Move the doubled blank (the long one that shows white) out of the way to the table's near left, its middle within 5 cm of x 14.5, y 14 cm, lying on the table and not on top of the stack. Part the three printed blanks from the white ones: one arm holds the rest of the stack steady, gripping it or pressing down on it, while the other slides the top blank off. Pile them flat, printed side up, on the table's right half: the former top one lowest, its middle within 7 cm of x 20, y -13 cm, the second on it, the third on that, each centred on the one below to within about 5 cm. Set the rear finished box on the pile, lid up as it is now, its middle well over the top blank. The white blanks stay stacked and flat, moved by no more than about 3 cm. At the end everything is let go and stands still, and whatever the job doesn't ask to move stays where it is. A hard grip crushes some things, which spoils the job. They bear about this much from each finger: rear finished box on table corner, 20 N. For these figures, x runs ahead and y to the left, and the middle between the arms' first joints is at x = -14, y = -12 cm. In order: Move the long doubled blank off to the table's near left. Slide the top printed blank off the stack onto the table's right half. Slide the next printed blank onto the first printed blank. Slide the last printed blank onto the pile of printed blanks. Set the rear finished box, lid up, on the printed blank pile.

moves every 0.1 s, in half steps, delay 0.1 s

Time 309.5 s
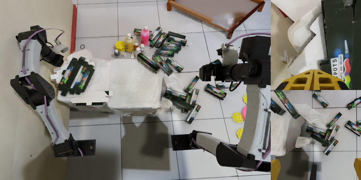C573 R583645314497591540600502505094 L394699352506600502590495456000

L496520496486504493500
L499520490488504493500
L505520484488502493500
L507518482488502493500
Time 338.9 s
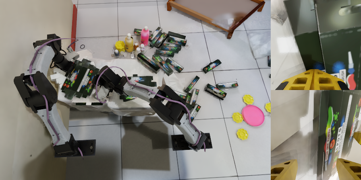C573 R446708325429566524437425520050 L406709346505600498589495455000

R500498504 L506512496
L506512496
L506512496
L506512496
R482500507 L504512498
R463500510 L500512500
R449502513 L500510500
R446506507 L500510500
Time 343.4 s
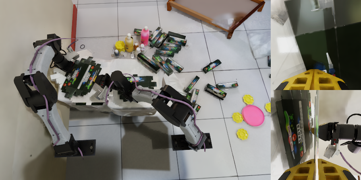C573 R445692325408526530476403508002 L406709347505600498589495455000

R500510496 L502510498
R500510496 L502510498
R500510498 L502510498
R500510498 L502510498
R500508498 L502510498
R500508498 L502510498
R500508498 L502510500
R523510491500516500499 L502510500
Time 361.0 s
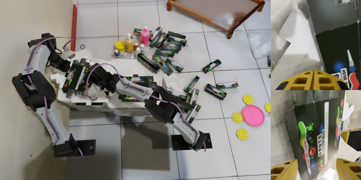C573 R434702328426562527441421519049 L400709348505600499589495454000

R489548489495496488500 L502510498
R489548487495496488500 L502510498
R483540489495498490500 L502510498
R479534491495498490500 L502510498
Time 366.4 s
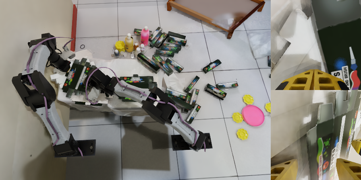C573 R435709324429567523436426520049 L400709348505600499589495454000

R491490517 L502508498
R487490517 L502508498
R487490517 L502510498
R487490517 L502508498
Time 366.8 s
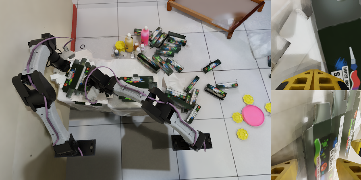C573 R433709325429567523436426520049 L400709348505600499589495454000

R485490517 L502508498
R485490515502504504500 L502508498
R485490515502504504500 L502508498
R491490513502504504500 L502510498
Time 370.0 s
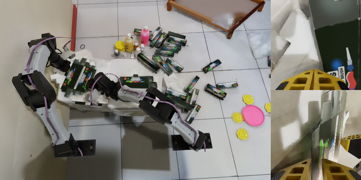C573 R431710324416546528456411514010 L400709348505600499589495454000

R497400522517502547492 L502508498
R497398520514502535494 L502510498
R507402518512502527495 L502508498
R521408515509502521500 L502508498
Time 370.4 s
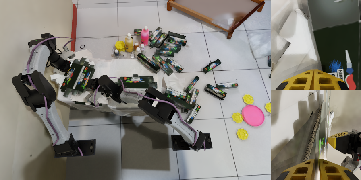C573 R431706324410532530469405510004 L400709348505600499589495454000

R531408510507502518500 L502508498
R535400510507502514500 L502508498
R537398512507502514497 L502508498
R537400514507502514497 L502508498
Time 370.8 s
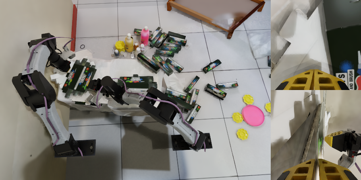C573 R433704323409530530471405510003 L400709348505600499589495454000

R529406518507502514498 L502508498
R521412521507504514498 L502508498
R515418523507504514498 L502508498
R513418523509504513498 L502508498
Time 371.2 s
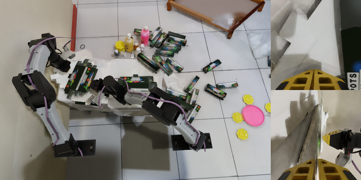C573 R436702322409530529472405510002 L400709348505600499589495454000

R513420523507504514498 L502508498
R513420523507504514498 L502508498
R511422521507504514498 L502508498
R505428520509504513499 L502508498
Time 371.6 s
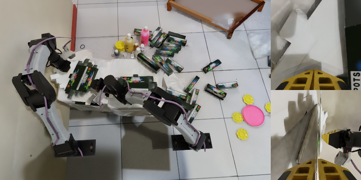C573 R437700322409530529471405510002 L400709348505600499589495454000

R499436514509504513499 L502510498
R492444506509502513499 L502508498
R490454501507500512499 L502508498
R490464501507500510499 L502508498
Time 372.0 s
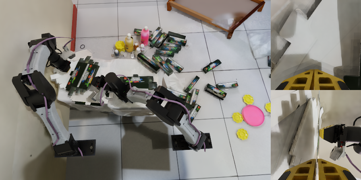C573 R439696324409529531473404510002 L400709348505600499589495454000

R490472501507500510499 L502508498
R492478501504500508499 L502508498
R494482502504500506499 L502508498
R496488502 L502508498
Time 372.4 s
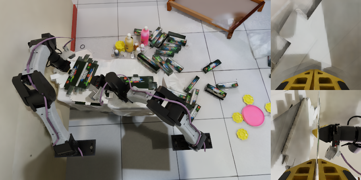C573 R438693325409525531476403508002 L400709348505600499589495454000

R496492502 L502510498
R496494500 L502508498
R498496500 L500508498
L502508498
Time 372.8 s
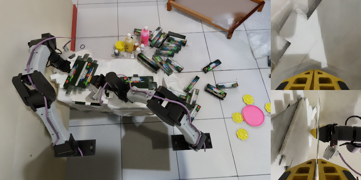C573 R438692325408524532477403507002 L400709348505600499589495454000

L502508498
L502508498
R521500491500516500499 L502508498
R543502483498530500499 L502508498
R562506472498542498499 L502500498
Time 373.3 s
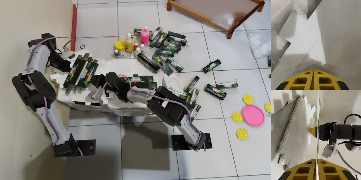C573 R439692325409524535477403508002 L400709348505600499589495454000

R568510472496548500499 L502492498
R573512477496554500499 L502484498
R579516485496556500499 L502476498
R583518489496558500499 L502468496
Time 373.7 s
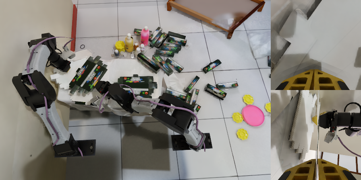C573 R448691319419525553479403513002 L400709348505600499589495454000

R586516491498560500499 L502458496
R587518488498560500499 L507442490510488499514
R589520486498560500499 L511426483518478499511
R591524484496560500499 L517408477530466498520
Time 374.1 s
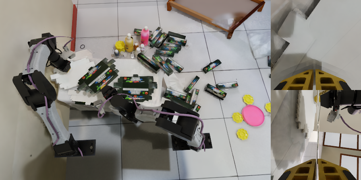C573 R458691315435525572483403518002 L400709347506600498589494456007

R595528484496562500499 L513390483540458499512
R597536484496562498499 L514374495550454499519
R601544482496562494499 L514366507556452498513
R605554479496562492499 L515368509558452498519
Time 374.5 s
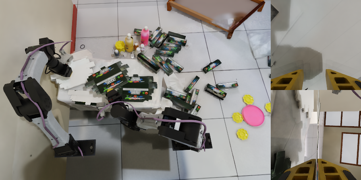C573 R468691311455523586492403521002 L403703340505600507596497472031

R607558477495562490499 L516376507556452496513
R607558477495560488499 L516382505554454497519
R603554477495554488499 L516388507550458495513
R589546482497546488499 L515396511544466497506
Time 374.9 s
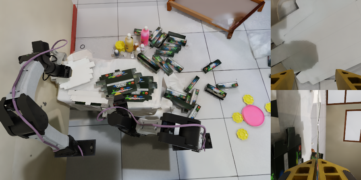C573 R479696307479525595499403525002 L404692336502597526600500493056

R575538485499540488499 L507414516536476498500
R563530488501534490499 L501428516528484500500
R557530488501528488499 L499440514522490501500
R555536486501522484499 L499440510518494503500
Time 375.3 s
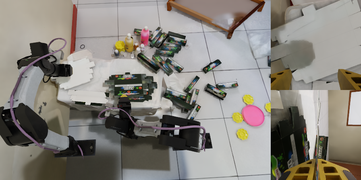C573 R486698305495526596505404527002 L406688337500594534600498504059

R549536489501518482499 L501440510518496503500
R540540491501512480499 L501440508518496503500
R534544494503510480499 L501444508516498503500
R530550494503506480499 L499454508514498503500
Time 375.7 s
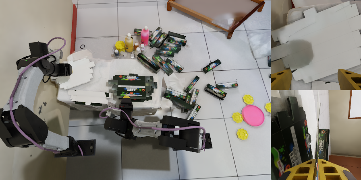C573 R490699304501527596509404527002 L406685337500593537600498506059

R528550494503506478499 L499472508508500501500
R526544494503504478499 L499486508
R524536494503504480499 L498494506
R524534496503504480499
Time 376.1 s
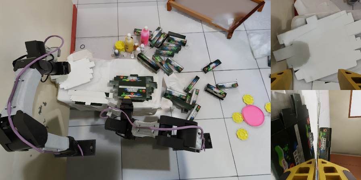C573 R490701304502527596509404527002 L406680338498591542600499506059

R524532496503504480499
R524532496503504480499
R522528497501502480499
R516516497501502486499
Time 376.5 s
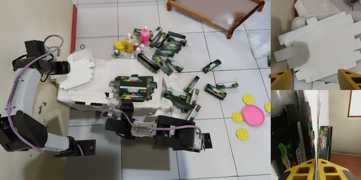C573 R491704304504526596505404526002 L405680338498591542600499506059

R512508497501500492499
R508506497
R506506498
R504504500
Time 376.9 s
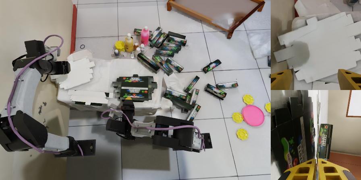C573 R493705304506525597501403525002 L405680338498591542600499506059

hold
hold
hold
hold
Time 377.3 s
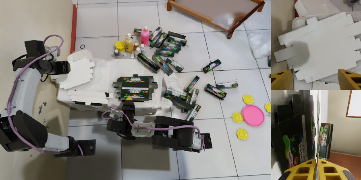C573 R493705304506525597500403525002 L405680338498591542600499506059

hold
hold
hold
hold
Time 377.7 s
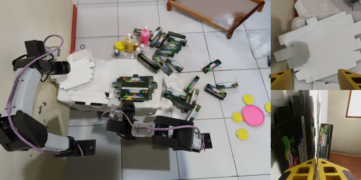C573 R493705304506525597500403525002 L405680338498591542600499506059

hold
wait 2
R500506504488500501514
R500510506476500502509
R499514508466500502515
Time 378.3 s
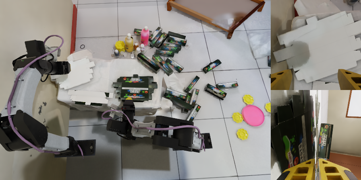C573 R494706304506526596499404526008 L405680338499591542600499506059

R493510510460500507508
R493506510456500509515
R494504506456500509510
R493496484461500511510
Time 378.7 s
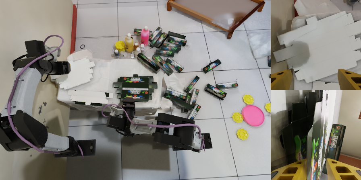C573 R494710305507541591498409542026 L405680338499591542600499506059

R490492463467500510506
R491484448473500510508
R490476440475500510505
R493446450475502510509
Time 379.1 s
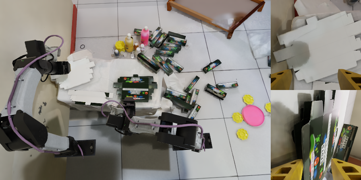C573 R494711301507553584498415553037 L405680338499591542600499506059

R496418468475504510507
R522414499473510518505
R549428519471514524500
R558456522473514520500
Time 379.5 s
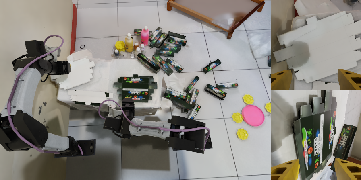C573 R493701298504561579504421561045 L405680338499591542600499506059

R570478528473516518500
R568490526471514520500
R568490526471514522500
R566478534474514528500
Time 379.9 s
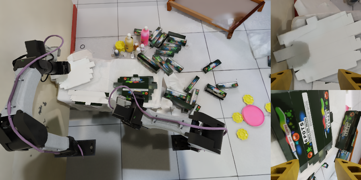C573 R505698304507569572517428567046 L405680338499591542600499506059

R558474534474514532500
R554478533476512532500
R552480533476512534500
R552482533476510534500
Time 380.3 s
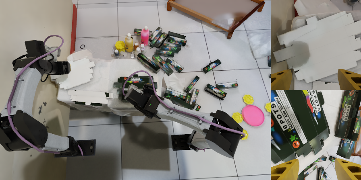C573 R518695312507577564534438571045 L405680338499591542600499506059

R548482531476508534500
R548484533476508536500
R548490531476508538500
R546492529478506535500
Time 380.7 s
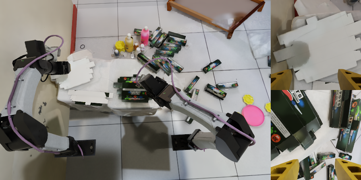C573 R530693319503583555550451571046 L405680338499591542600499506059

R544494529480506535500
R542492531480506537500
R540490532482506537500
R540488538482506539506
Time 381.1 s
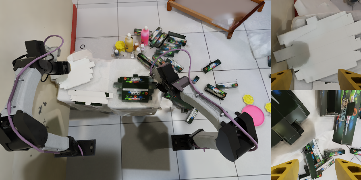C573 R542695325498589546564465569046 L405680338499591542600499506059

R535486540482506539506
R531488540482504537500
R511488523488500529500
R505490516488498527500
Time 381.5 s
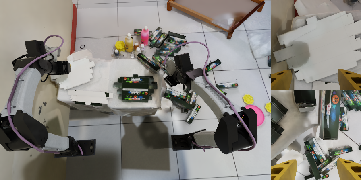C573 R553696333491591540574479564051 L405680338499591542600499506059

R503488512490498525500
R505486518490498525500
R509486517491500523500
R503486512493498520500
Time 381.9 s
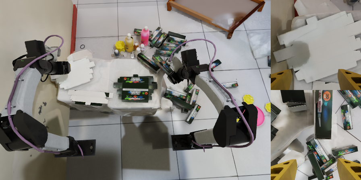C573 R557696335486592536577488562051 L405680338499591542600499506059

R497484508493498518500
R497484508493498518500
R497484510495498518500
R499486510495498518500
